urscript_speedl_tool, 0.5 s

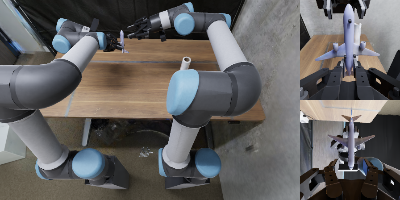R -81 529 694, -94 34 -7, 7 1 -100, 50. L -146 617 690, 93 36 -5, -5 -1 -100, 16. Camera 941, 2 86 50, 100 -2 0

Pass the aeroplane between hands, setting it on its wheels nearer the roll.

speedl(in_tool([0.001, 0.000, 0.028, 0.00, 0.00, 0.00]), a=5) # right
rq_move(117) # right
speedl(in_tool([0.000, 0.000, 0.000, 0.00, 0.00, 0.00]), a=5) # left
rq_move(255) # left
